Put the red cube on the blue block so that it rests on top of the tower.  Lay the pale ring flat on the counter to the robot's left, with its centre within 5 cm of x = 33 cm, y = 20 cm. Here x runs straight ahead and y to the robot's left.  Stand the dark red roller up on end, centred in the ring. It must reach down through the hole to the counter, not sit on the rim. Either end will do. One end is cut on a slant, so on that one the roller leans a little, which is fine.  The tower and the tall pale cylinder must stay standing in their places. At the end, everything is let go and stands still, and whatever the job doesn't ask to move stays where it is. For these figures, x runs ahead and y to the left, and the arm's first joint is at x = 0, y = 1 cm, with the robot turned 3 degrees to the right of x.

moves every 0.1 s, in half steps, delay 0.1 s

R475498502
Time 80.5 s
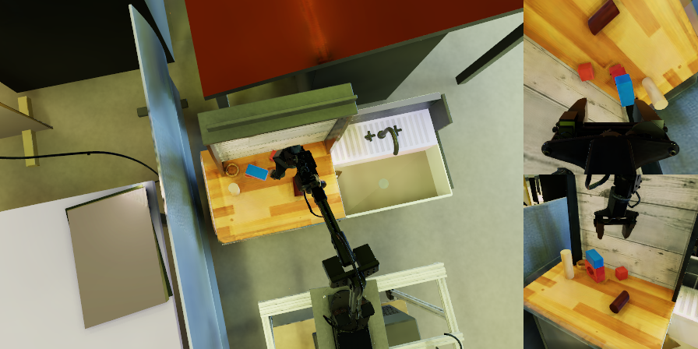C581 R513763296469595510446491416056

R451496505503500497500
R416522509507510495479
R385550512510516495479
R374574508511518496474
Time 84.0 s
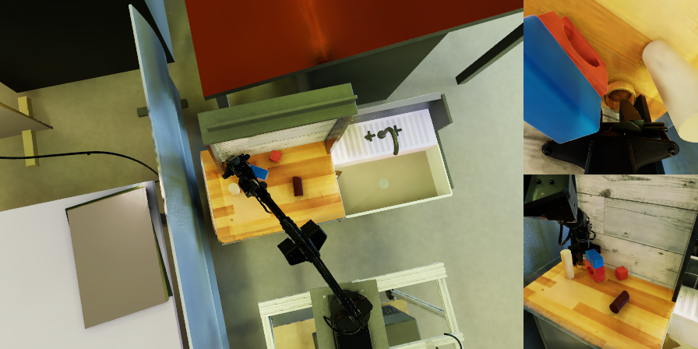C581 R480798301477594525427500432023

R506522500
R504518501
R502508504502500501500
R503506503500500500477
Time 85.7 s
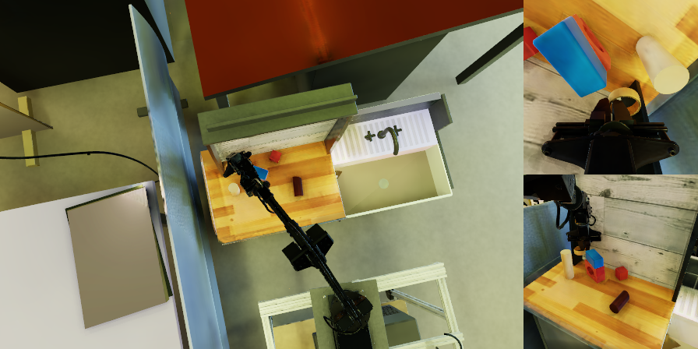C581 R482784300478595523428500430006

R530448441503482505494
R538456425502476507494
R544474422500476506494
R540492426502480507494
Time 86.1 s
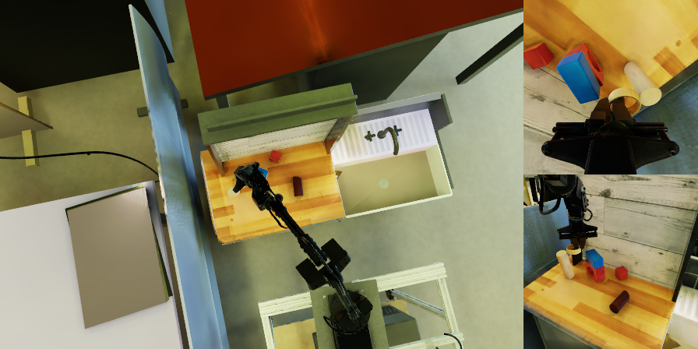C581 R490777288473594519440500420006

R532524435503482503494
R524546444501482498494
R511574462498486499494
R507598474497490497494
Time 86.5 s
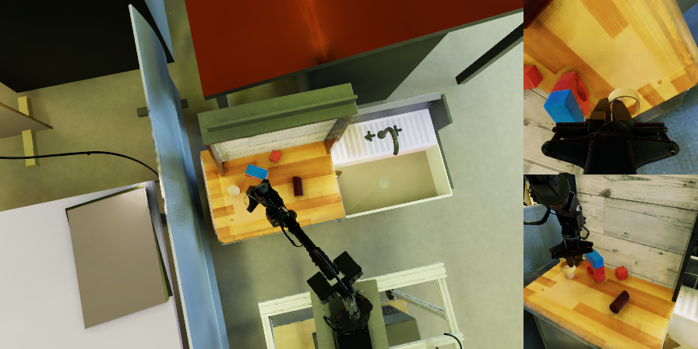C581 R496782277470594517451500413006

R503590484497494495494
R500574487495498496494
R497542495
R495526496
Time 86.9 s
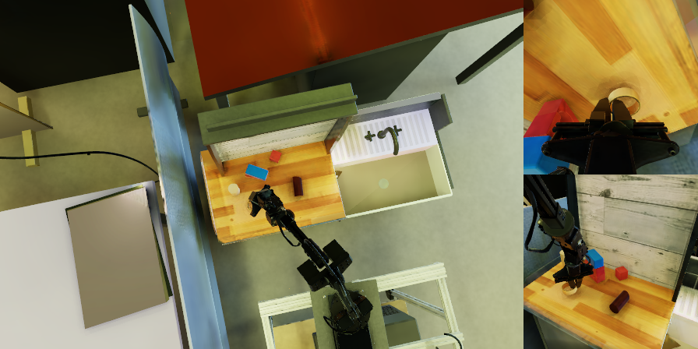C581 R498799275471594516455501411006

R494512495
R494502495
R495500496
R495502493
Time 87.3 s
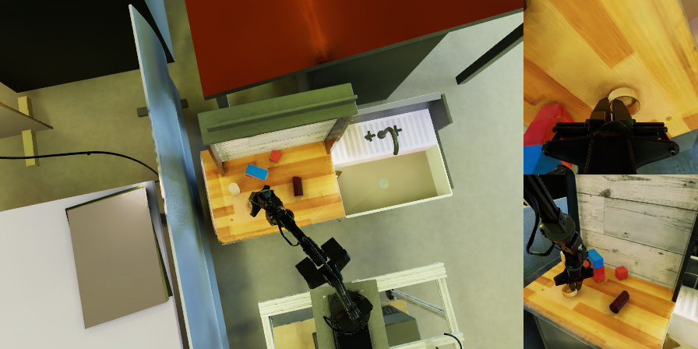C581 R498800275470594516455501411006

R495502496
R494502495
R497502495
R495500496
R497502497
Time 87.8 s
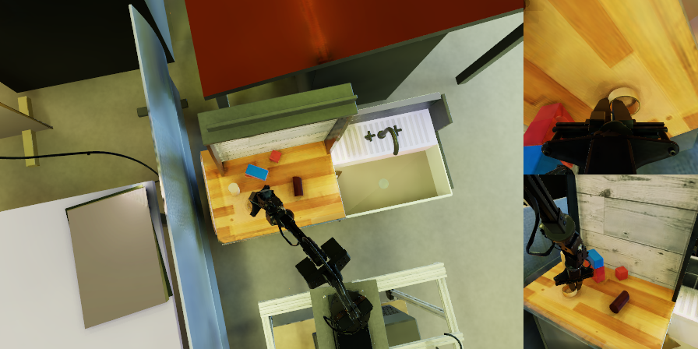C581 R498800275470594516455501411006

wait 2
R498500499500500500516
R498500499500500500516
R498500496498500499512
hold
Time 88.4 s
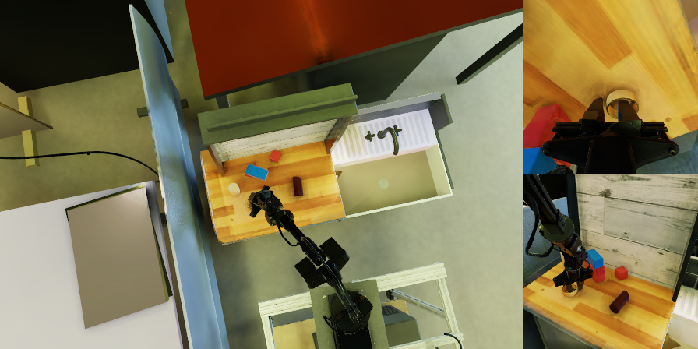C581 R497801274470594515456501410020

R502496504
R503496505
R502496504
R502468504
R503442503
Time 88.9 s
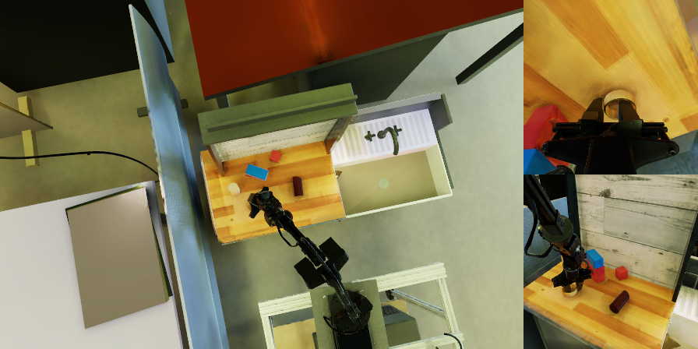C581 R497801274471595514455499411020

R504416514510484501500
R503402524518472500500
R513410535526446491514
R521416547534424485514
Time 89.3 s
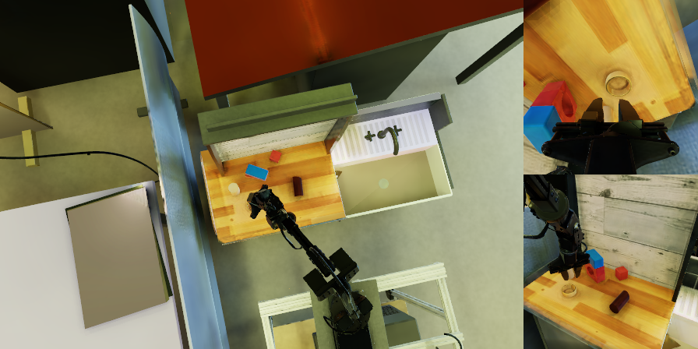C581 R497787274470595514469504405023

R529446559532418478520
R536474565529420472514
R538498569527420468516
R539514568524420466509
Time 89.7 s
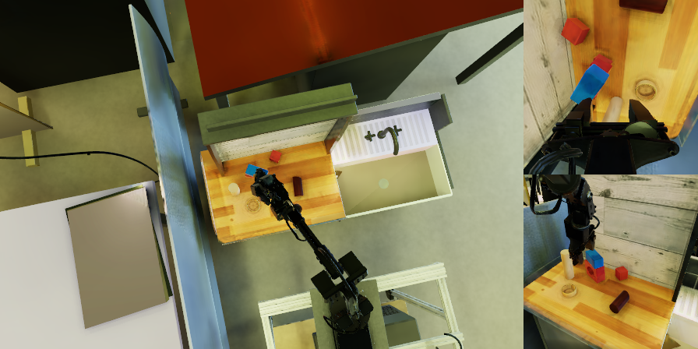C581 R502777285475595519532527409047

R537526564518418463506
R536530563517418462500
R537540561513418461500
R536546563511418459500
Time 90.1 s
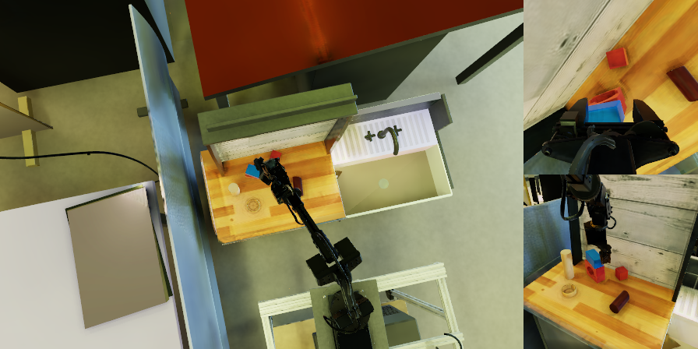C581 R507781298487597521584522451055

R532552554507432467500
R532558546504444471500
R524546531501464480500
R516534519501482490500
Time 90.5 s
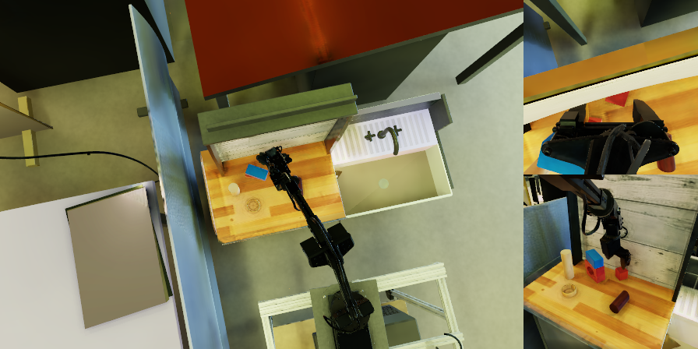C581 R511790308498597523600504496055

R509516511501492496500
R509504508
R508500507
R508498507
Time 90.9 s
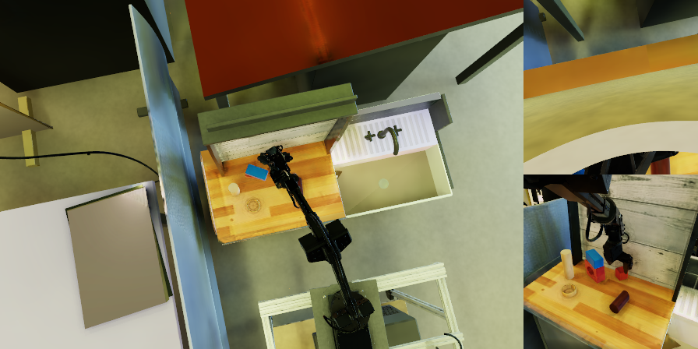C581 R512793308499598522600501501055

R508498507
R506500505
R505500504
hold
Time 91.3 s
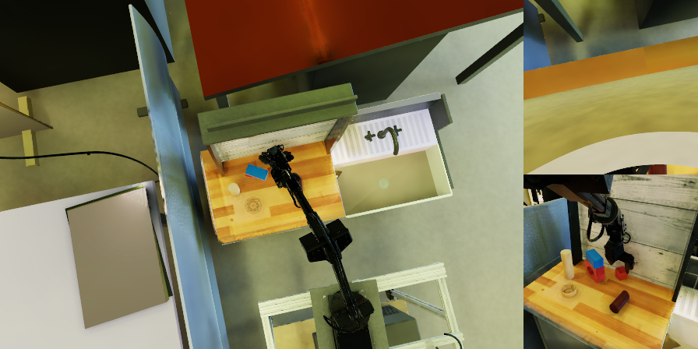C581 R513793309500597522600500501055

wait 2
R500514497
R503530497498502499500
R502540494
R501540496
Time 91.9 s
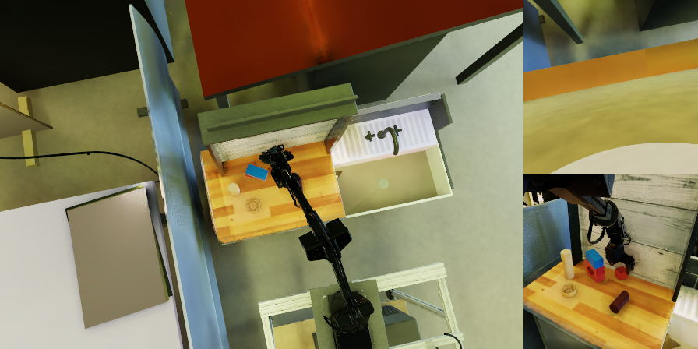C581 R513796309500597523600500502055

R501528496
R501518496
R500510497500502500462
R501506496500502500462
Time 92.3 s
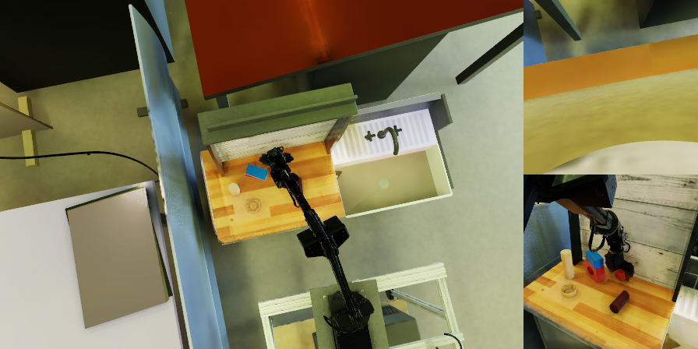C581 R513801309500597523600499503049

R501504496499502502474
R500502497499502502481
R500502497497502500481
R500502497497504500481
R494470495
R487438491499504502490
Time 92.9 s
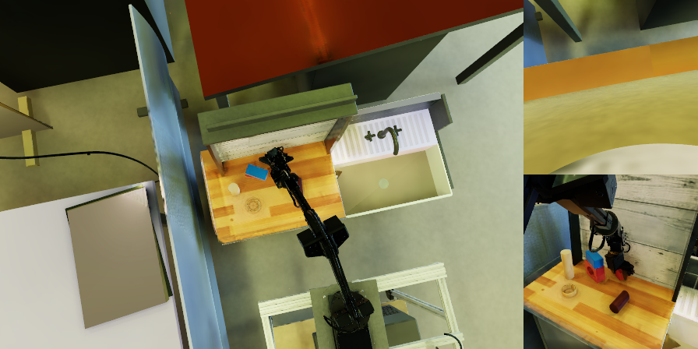C581 R513801309500597523600499503037

R478406486500516503490
R467376483506528505490
R446384462506532502490
R429400442504532501490
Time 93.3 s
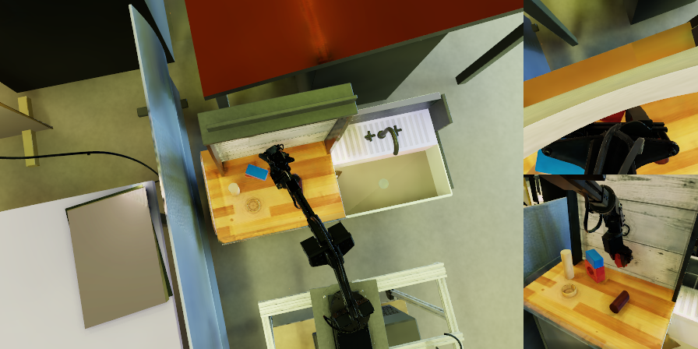C581 R513785306503598521599500483037

R427440437503520500490
R435472441501508498490
R456504459
R470518474500500497490
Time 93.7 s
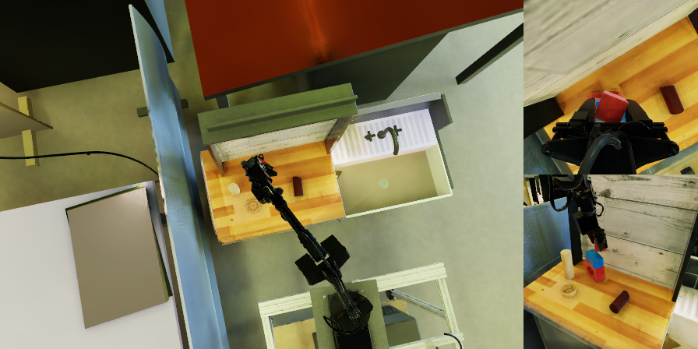C581 R501775297506597522595501468037

R486516485
R491504492
R493500496
R493500496
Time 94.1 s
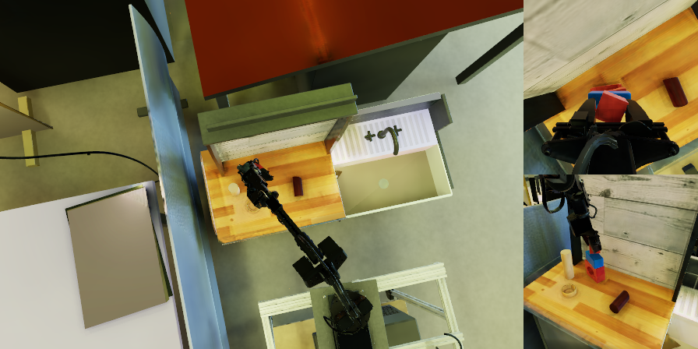C581 R500776295507597522594500467037

R494500495
R493500496
R494498498
hold
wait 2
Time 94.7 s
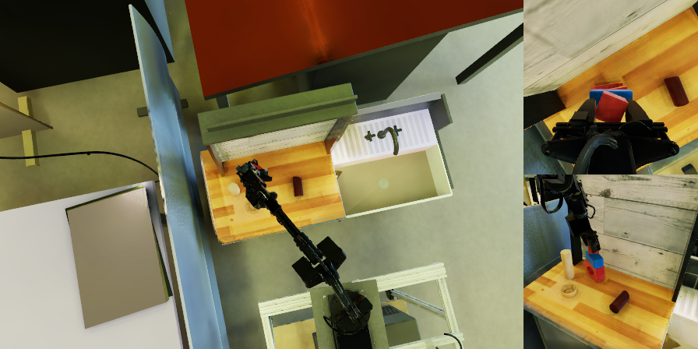C581 R499776294508597522595500468037

hold
R502506501
R500512503
R500510503
R502510501
R502506504
R502504501
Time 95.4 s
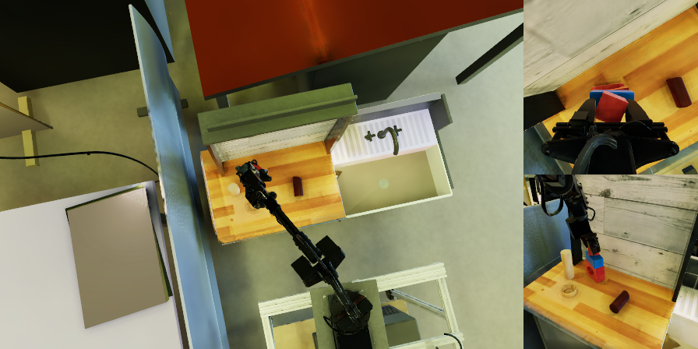C581 R499778294508597522595500468037

R502504501501500498520
R502502501501500498520
R500500500500500500515
hold
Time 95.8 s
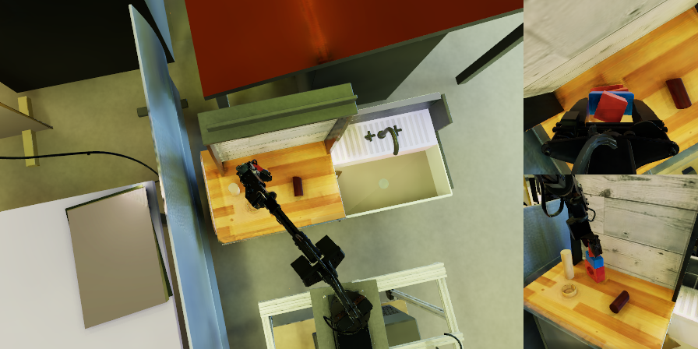C581 R499778295508597523595499468054

hold
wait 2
R506470502499516504500
R512438505499530510500
R531444498495558512500
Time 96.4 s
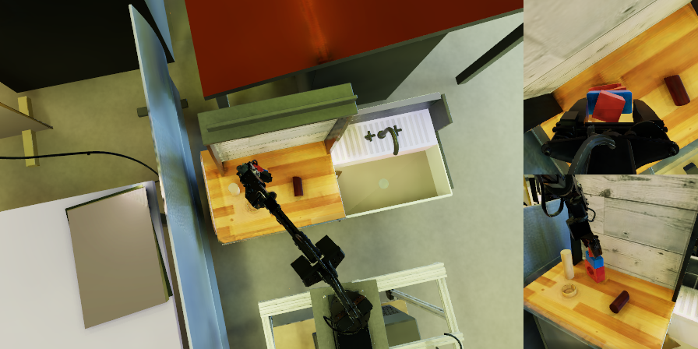C581 R500777294510597521593498463055

R548454494495582515500
R559480496491588513500
R564498497490592512500
R559512496488592508495
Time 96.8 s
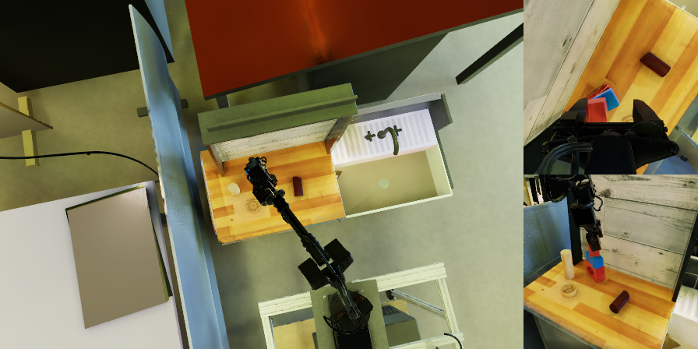C581 R507770292511598514559504420055

R556522493485592505495
R552522495487592502495
R549524495487594500500
R546526495487592500500
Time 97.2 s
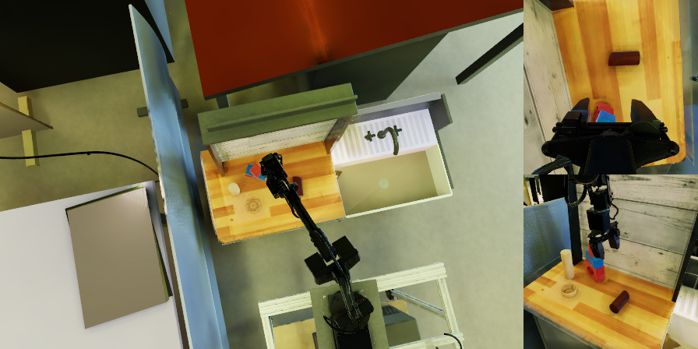C581 R516773290512599500497501400050

R545530494486592498500
R545534494484592494500
R545536494484592491500
R542540497485592490500
